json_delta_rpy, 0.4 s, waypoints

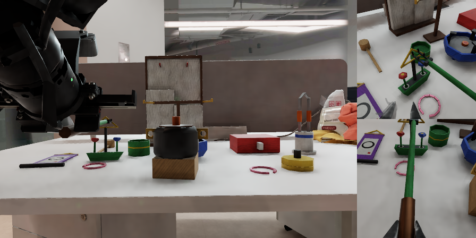R 283 140 99, 89 15 -43, 16 -99 -2, 14. L 415 263 146, 77 -53 -34, -57 -82 1, 14. Camera -32 -14 118, 100 3 -3, 3 -100 -2

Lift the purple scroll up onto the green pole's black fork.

{"right": {"position": {"x": 0.4, "y": 2.7, "z": -4.7}, "rotation": {"roll": -0.9, "pitch": 0.7, "yaw": 1.3}, "grip": 0.00}, "left": {"position": {"x": -0.2, "y": 0.2, "z": -0.1}, "rotation": {"roll": 0.1, "pitch": 0.3, "yaw": -0.3}}}
